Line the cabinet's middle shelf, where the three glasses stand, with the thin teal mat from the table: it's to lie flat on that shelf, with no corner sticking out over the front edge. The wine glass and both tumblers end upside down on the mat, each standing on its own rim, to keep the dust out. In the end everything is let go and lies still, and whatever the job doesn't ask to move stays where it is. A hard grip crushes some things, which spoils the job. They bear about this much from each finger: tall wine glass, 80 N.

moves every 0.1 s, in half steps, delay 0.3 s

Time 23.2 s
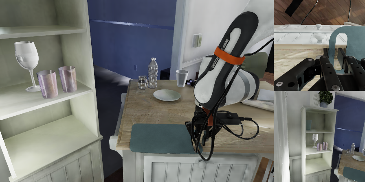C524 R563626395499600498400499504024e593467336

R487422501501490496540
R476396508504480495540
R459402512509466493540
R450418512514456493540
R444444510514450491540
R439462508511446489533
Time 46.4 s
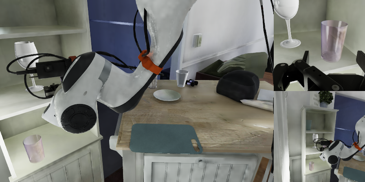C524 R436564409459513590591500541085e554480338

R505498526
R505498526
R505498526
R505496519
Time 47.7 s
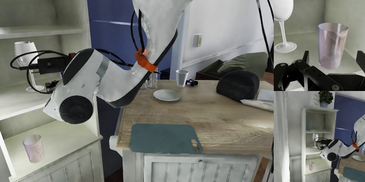C524 R434564416461514591592500539085e552482340

R507494494
R509496495
R509500495
R508502497
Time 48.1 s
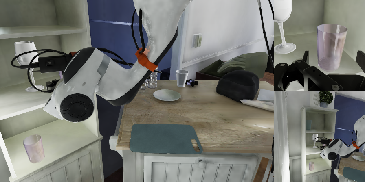C524 R435564416461514591592500540085e552481340

R505502498
hold
hold
hold
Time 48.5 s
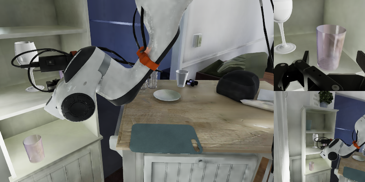C524 R435563415461515591592499540085e553481340

hold
R493504517
R486506531500498500500
R475510552
R462512564
R459514559
R457518554
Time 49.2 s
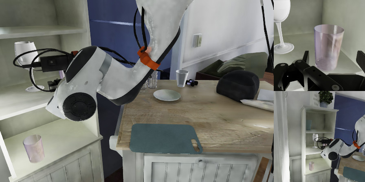C524 R436563417461515591592499539085e553481340

R458522548
R458520546
R459518544
R465516535
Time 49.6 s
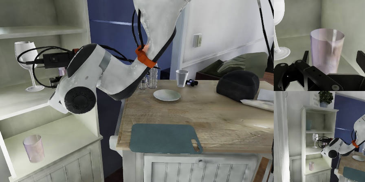C524 R434563424461515591592500539085e551483342

R470514527
R473514519
R477512515
R480512512
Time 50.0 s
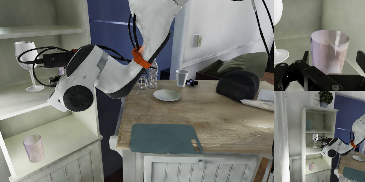C524 R432564428461515591592500539085e549485344

R486510507500496500460
R492506503500498500460
R498500499499498502460
R501496496499500502460
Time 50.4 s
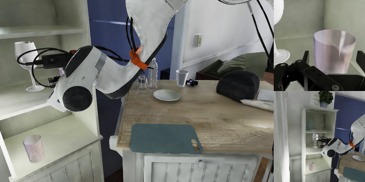C524 R430566430460515591591499540084e547487345

R501496496499500502460
R503496497499500502460
R503496497499500502460
R505496498499500502460
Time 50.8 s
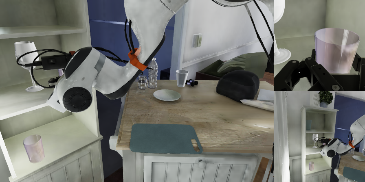C524 R428566431459515590591499541062e547488346

R505496498
R505496498
R505496498
R505496498
R504490500
R504484500
R504476500
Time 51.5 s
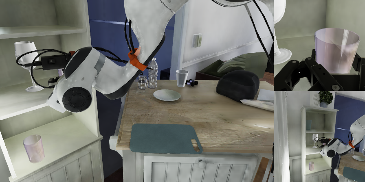C524 R428566430459515590591500541062e547488346

R504470500
R507476498
R507484498
R509494499
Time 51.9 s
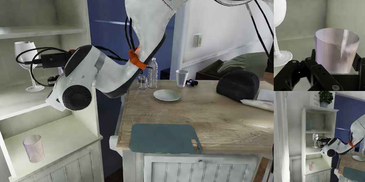C524 R428564430459514590591501542062e547487346

R509500499
R509502499
R507500498
R506498500
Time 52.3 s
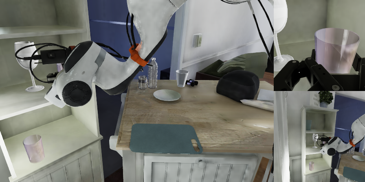C524 R428562430458514590591502542062e548486346

R504498500
R504498500
hold
hold
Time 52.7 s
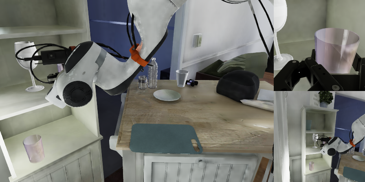C524 R428562430458514590591501542062e549486346

hold
hold
hold
R507500483
